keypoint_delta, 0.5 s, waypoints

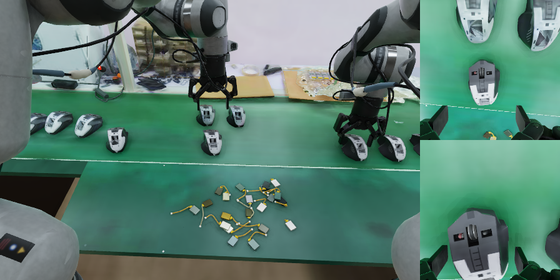R 487 626 643, -4 96 -28, 99 0 -14, 89. L 10 517 696, 1 96 -26, 100 1 7, 89. Camera 647, 0 68 73, 100 0 0

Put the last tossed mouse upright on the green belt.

R502411514497502504507502505 L500500500
